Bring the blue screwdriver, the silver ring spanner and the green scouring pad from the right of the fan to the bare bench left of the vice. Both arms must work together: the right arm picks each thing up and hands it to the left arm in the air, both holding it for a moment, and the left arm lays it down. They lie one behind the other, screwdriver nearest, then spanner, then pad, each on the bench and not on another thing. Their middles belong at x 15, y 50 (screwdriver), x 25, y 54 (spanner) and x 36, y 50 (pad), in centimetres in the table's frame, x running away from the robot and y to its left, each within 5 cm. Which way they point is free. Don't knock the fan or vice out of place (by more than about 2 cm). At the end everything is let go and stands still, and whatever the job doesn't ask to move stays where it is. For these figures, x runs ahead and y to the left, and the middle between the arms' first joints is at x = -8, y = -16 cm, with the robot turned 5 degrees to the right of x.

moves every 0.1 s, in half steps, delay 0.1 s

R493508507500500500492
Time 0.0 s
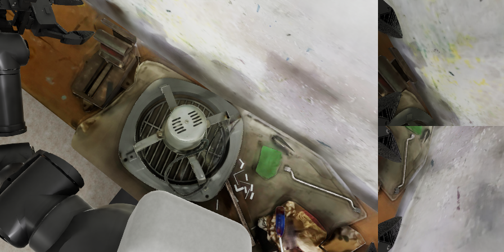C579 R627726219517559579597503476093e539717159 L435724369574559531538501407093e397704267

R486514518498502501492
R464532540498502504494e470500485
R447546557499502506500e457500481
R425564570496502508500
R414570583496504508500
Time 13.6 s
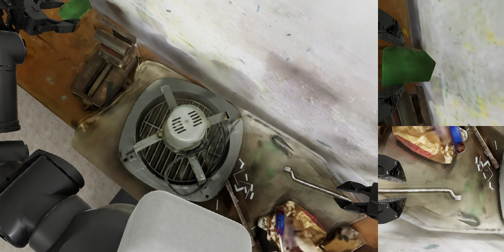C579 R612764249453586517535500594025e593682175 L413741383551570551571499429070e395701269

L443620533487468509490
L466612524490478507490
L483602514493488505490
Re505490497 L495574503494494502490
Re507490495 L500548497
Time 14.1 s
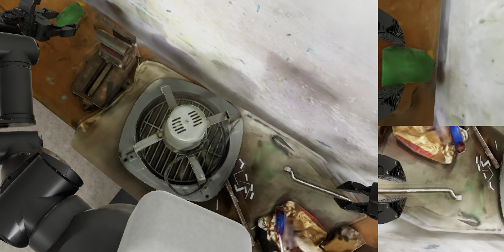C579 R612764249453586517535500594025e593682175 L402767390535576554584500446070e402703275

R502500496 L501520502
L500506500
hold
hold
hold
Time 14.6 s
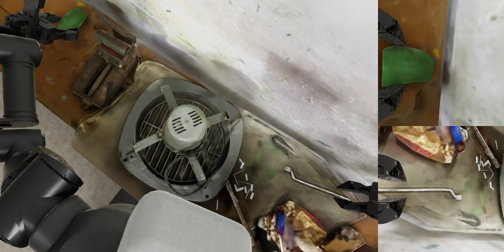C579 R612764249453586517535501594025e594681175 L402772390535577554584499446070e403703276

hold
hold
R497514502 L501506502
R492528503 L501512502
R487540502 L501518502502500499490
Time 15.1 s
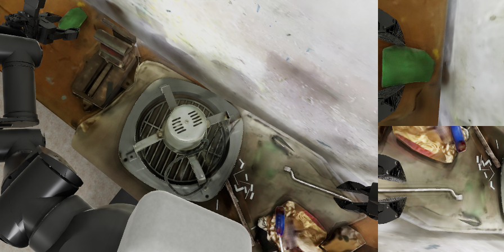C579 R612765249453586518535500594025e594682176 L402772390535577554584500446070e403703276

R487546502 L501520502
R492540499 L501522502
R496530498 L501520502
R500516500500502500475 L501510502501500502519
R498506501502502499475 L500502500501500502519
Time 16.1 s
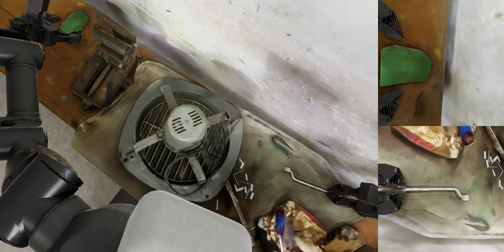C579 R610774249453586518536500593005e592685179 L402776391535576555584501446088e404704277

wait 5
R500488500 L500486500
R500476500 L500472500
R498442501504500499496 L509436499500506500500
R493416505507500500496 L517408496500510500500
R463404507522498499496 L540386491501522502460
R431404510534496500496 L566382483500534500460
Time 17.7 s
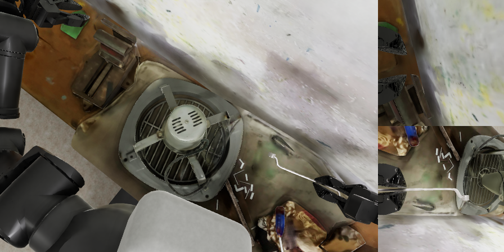C579 R587742259453577543539475589005e593675152 L426736380553577535558497418034e393696276

R424442603505512504496 L592412447501536502500
R425442612502512503496 L598416441504536502500
R424442610502512503496 L598418438504534502500
R416438603504512502496 L601426431502534503500
R412436597504510499496e480540600 L600426429504534502500
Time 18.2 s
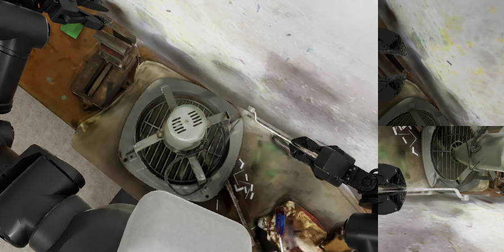C579 R569730285457575550552476582005e592683167 L450715365561577518530498405032e389689280

R401432578505508497496e476534601 L603432424506534501500
R390428566505506497496 L603436424507534503500
R398434543505502494496 L607444422508536504500e505456545
R411442526506502491496 L607450419510536503500e510456549
R438460512504500492496 L604462419514538502500
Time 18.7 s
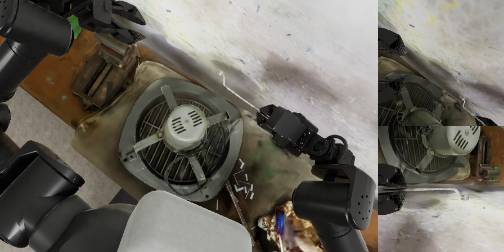C579 R547717300463576554558473577005e588688189 L474700348563577504504502400032e390682289

R456472507504496495496 L608472417516538501500
R485488503 L608484414516540501500
R494492502 L607492412517542503500
R501496502 L607502412521542502500
R501496502 L606510410523542501500
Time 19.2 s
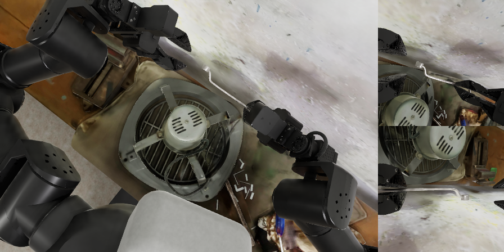C579 R538711302466576555557470577005e586687197 L504694325561579493467517407032e400677301

R501496502 L593518417520538501500
R501496502 L581522428517534500500
L555518449512524499500
L533514467506516501500
L514504488503506500500
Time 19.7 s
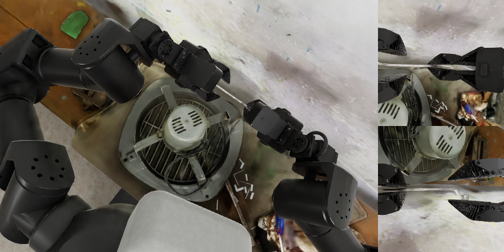C579 R538711302466576555557469577005e586687197 L523699309559580488444530423032e413677308

L504502495
hold
hold
L509510499
L515522497
L526542492
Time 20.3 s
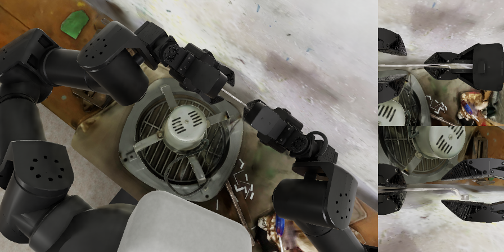C579 R538711302466576555557469577005e586687197 L525699308559580488443531424032e414678308

L536554492501500502500
L531550488
L522538489
L510518497502500499468
L502508499500500500468
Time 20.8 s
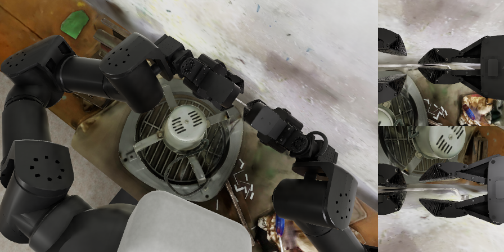C579 R538711302466576555557469576005e586687197 L533710306559580489443531424028e419682307

L499502498500500500477
L499500498500500500495
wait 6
R500500500500502500525
R500500500500502500525
R500500500500500500521
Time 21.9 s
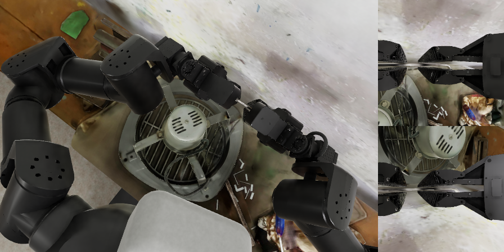C579 R538711302467576556557469576014e586687197 L533711306559580489443531424005e419683307

R500500500500500500509
hold
hold
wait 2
R509492491
R516484481
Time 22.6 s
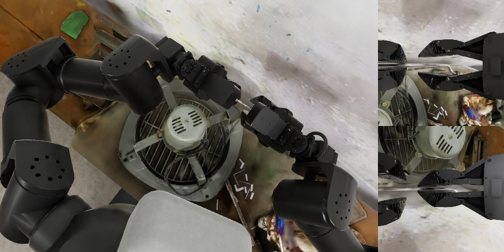C579 R538711302467576556557469576029e586687197 L533711306559580489443531424005e419683307

R536472460500502503500 L490498510501500502496
R550464443499504506500 L478498521503500505496
R562496432496518515519 L450496547505498511496
R563530426490530524519 L431494569507498517496
R558564412488538531514 L409492594512496521496
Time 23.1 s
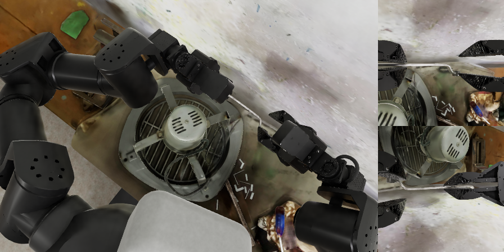C579 R549707289465575557565476572037e588688183 L525711311554584490441529425005e414678307

R558574405490540531506 L398490602513496522496
R544592396488536528500 L389492603512492524496
R535600394490534524500 L388494601511490522496
R523604391493534517500e385536361 L383500595511486519496
R517606385490534514500e368520366 L378506591509480516496
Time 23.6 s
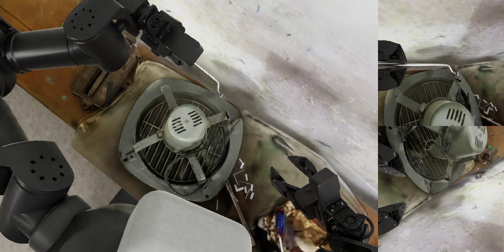C579 R561727266468571562588497548047e571700151 L499709335537593501439525425005e399662306

R513596380490538510500 L375510583506474513496
R519588374489542505500 L372512579506470508496
R519572371486546500500 L367516572505464504496
R524562368483550497500 L359520568505456504496
R517552390487542495500 L356530556503450500496
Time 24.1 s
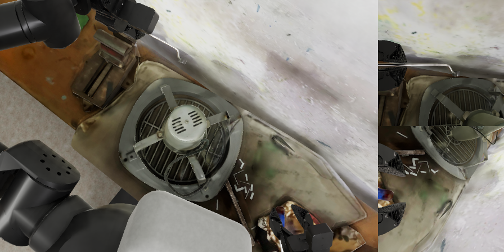C579 R568748237490576565599503512047e538699124 L469712355530594514460526412005e383636296

R514552409489534495500 L364536543500448493496
R505544448493520497500 L367536533499444488496
R501542474496508501500 L372538527500442483496
R498522494 L377540521499442481496
R498510497 L377542516499440481496
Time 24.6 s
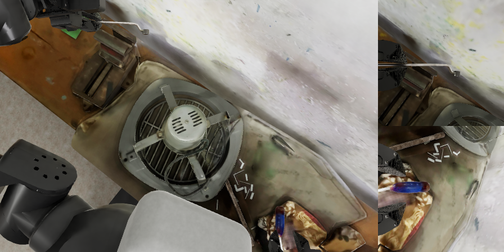C579 R571758222505579561600500492047e519692118 L441720364531591527503528404005e378621284

L381542516499440478496
L383542514499440478496
L386544515501438480496
Re510494493 L392544513502436482496
Re511494492 L402546511502434482496
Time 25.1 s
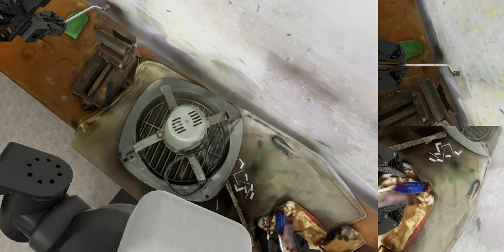C579 R571759222505579560600500491047e519692117 L410731369528584546563520425005e372622275

L410548512503434483496
L424552510504434485496
L435552509504434485496
L447554508502432486496e502532520
L454554508505430489496e505536528
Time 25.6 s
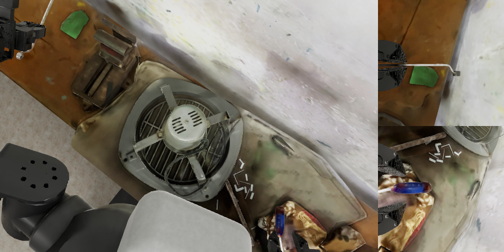C579 R570759222505580560600500492047e520691117 L389742372506579560597509478005e370629275

L467556506504432492496
L477558502504432492496
L493556505504434492496
L499556506504434495496
L505564507503448498496
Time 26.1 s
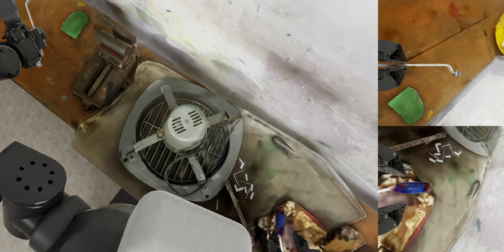C579 R570759222505580560600500492047e520691117 L380755374471577557590502543005e374641284

Re511494495 L511572505503462498496
Re511494495 L504560499500480500496
L503546500
L496522501
L496508498
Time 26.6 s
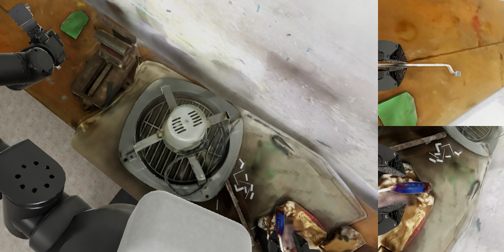C579 R570759222505580560600500492047e522691116 L381769375460577550578500563005e382652295

hold
hold
hold
R497512507 L498506501
R496524515500496500500 L498514501
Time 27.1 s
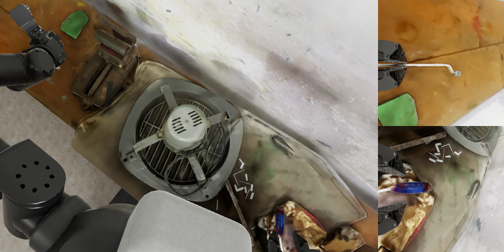C579 R570760222505580560600500491047e522691116 L381770375460577550578500563005e383653296

R494534519500494500500 L497518500501498502496
R497538520500494500500 L499520498
R496532512 L499520498
R500524507 L499518498
R501514504499500498460 L497510500500500500523
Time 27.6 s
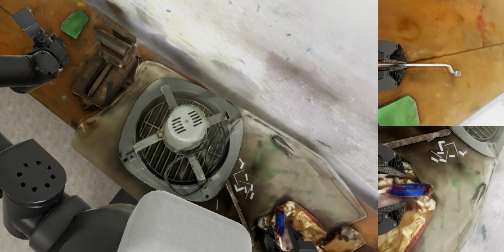C579 R569767225503580560600501495047e525693118 L381774375459576550577500564005e385656297

R500504503499500498460 L500504500500500500523
R500498503500500500461 L500502500500500500519
R500498503500500500475 L499502498500500500508
R501498504502500499475
R501498504502498499475
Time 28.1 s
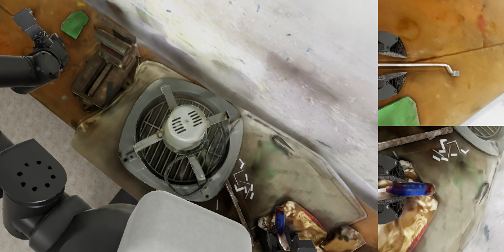C579 R570769225503580560600500494026e525694118 L380775375459576550577500564026e385656298

hold
hold
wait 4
R498490501 L500484500
R500480500 L500470500
R501456502 L514436500502508499500
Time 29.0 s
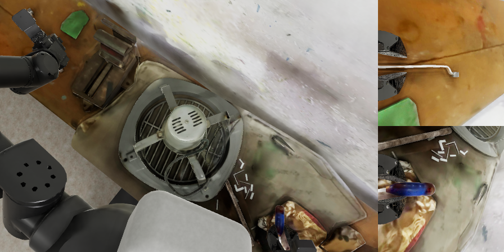C579 R569768225503580560600500495026e526694118 L380773374458576550577501564026e384655296

R501436502 L533412499503518498500
R498434528504492499490 L562408490505536494529
R496444550508484497490 L587414485505552494529
R491452577511476495490 L596420476504558495522
R479456595511468495490 L596420476505558494508
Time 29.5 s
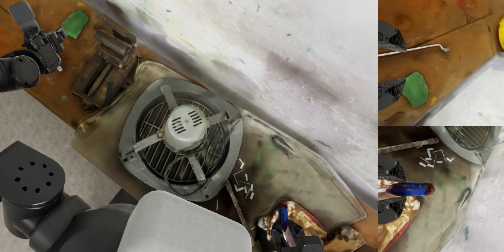C579 R569754232499578562600499503026e533695121 L394753372478575562593497536050e374642285

R475454603511466495490 L595426475505558497500e484436457
R474450605512466496490 L596428473504560499500e493438466
R468444604510464497490 L598434469504562502500
R467442599509466496490 L596436469503562505500
R463436597511466495490e575518596 L596442466503562508500
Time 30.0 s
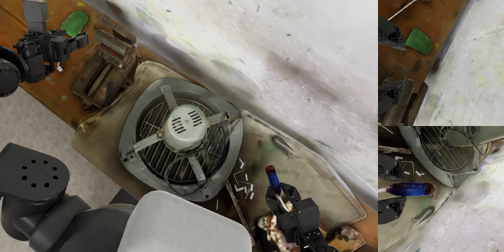C579 R561743257481573566594495532026e556702137 L420736364517573566598495480055e370628274

R457436592510466497490e566512600 L597442468504562509500
R457432592509468496490 L598450465505562511500
R456432590508468494490 L599454464504564512500
R453432590509468491490 L600460458503564515500e517476520
R453434590509468489490 L600462458506562515500e520482528
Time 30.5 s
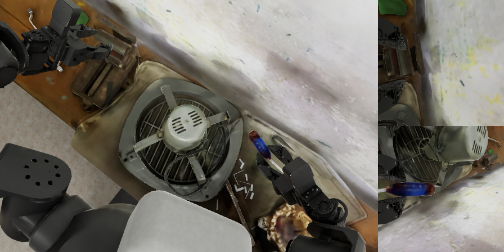C579 R550727279465569563580488558026e573702162 L445725354544576549571504430055e372622273

R455436588510470483490 L605466450506564515500
R456438587509472479490 L608466448506564513500
R462448574508476480490 L612462447507560510500
R468456562507480483490 L614462444509560509500
R480474541504486488490 L618458441510558503500
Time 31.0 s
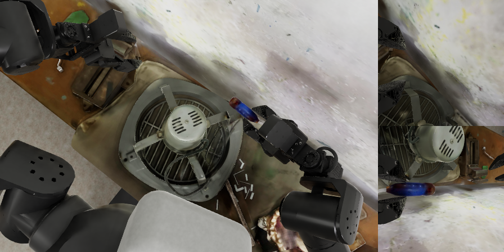C579 R539713299460571558561473574026e583694188 L471717340554580524521514403055e376623282

R487482526504492492490 L618458438510556500500
R495492511 L619460433510554497500
R495496503 L621458429509554496500
L622456426510552493500
L624452427509548489500
